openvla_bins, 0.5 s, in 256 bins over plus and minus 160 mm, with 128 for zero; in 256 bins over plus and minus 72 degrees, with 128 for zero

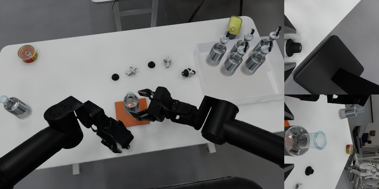R -25 31 830, -84 -17 52, 39 -86 34, 75. L -70 185 843, 40 60 69, -61 74 -29, 52. Camera 879, 0 -37 -93

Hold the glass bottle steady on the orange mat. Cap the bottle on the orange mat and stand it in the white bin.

115 125 135 128 128 128 182 129 129 130 128 128 128 124
